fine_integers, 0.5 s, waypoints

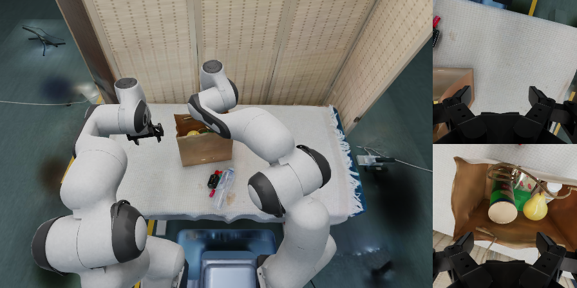R 620 68 325, 21 3 -98, -41 91 -6, 85. L 443 326 330, -1 0 -100, -22 98 1, 79. Camera -131 27 1205, 55 1 -84, 4 -100 1
61981,6761,32508,-6222,28635,-245,8499,44252,32598,33001,3430,-31131,-68,7919

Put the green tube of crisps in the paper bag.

60956,8297,38479,-6885,30739,-41,8500,44232,32631,33056,3514,-31047,2,7915
